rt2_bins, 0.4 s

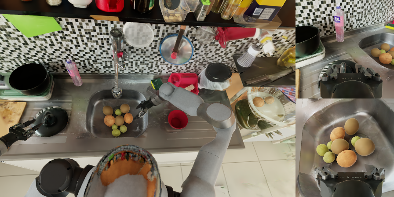R 453 75 87, -28 55 -79, 95 5 -30, 92. L 202 536 236, 83 -17 -53, -20 -98 0, 40. Camera -2 -3 1113, 50 2 -87, 23 -97 11

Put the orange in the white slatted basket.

0 116 149 98 128 128 128 21 128 128 128 128 128 128 155
